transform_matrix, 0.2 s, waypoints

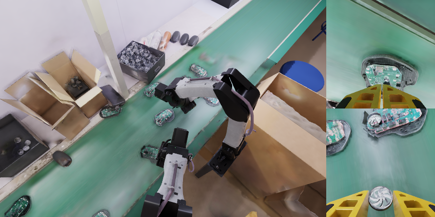R 289 -294 64, -5 -62 -78, -97 21 -11, 24. L 213 -8 38, 41 4 -91, -42 90 -14, 0. Camera 80 115 811, 33 -34 -88, -72 -70 0
right matrix: -0.228 -0.972 -0.049 0.289 -0.753 0.208 -0.625 -0.294 0.618 -0.105 -0.779 0.064; gripper: 0.024
left matrix: -0.810 -0.416 0.413 0.213 -0.438 0.898 0.045 -0.008 -0.390 -0.145 -0.910 0.038; gripper: 0.000

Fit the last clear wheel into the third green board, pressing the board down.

right matrix: -0.182 -0.983 0.036 0.297 -0.848 0.139 -0.512 -0.254 0.498 -0.124 -0.858 0.075; gripper: 0.019
left matrix: -0.816 -0.414 0.403 0.209 -0.430 0.901 0.054 -0.007 -0.386 -0.130 -0.913 0.022
